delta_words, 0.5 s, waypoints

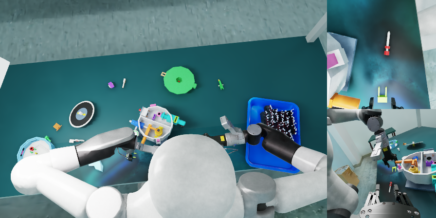R 127 1078 245, -98 15 -12, -6 36 93, 34. L -167 1203 233, -2 100 0, -15 0 -99, 42. Camera 1260, -1 93 36, 100 1 0

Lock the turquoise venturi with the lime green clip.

R right 0 open 1 L left 1 down 41 near 1 tipaway 0 open 1
